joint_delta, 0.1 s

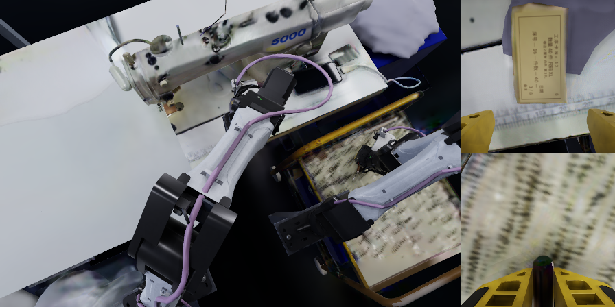R joints -78 147 47 25 -8 -26, 89 -506 -205, 19 -22 -96, -77 -64 -1, 14. L joints -53 122 89 -45 -12 -41, 294 -141 46, 29 -5 -96, -18 -98 0, 71. Camera 106 -7 704, 20 -9 -98, -41 -91 0

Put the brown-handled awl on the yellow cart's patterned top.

R500500495502497499494 L502500500498497494499
